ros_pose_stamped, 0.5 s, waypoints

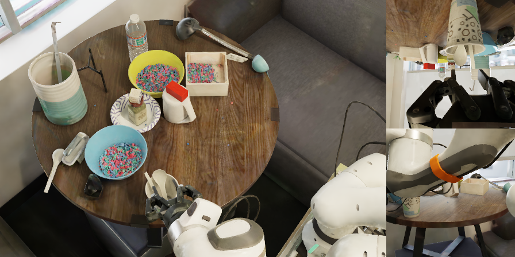R 372 301 170, 76 -46 -46, 52 85 0, 47. Camera -8 696 1284, 33 -43 -84, -79 -61 1
pose: {position: {x: 0.3723, y: 0.3015, z: 0.1700}, orientation: {x: 0.232, y: 0.823, z: -0.142, w: 0.499}}
gripper: {position: 0.0471}

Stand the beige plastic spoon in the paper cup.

pose: {position: {x: 0.3634, y: 0.3037, z: 0.2026}, orientation: {x: 0.235, y: 0.824, z: -0.145, w: 0.495}}
gripper: {position: 0.0880}
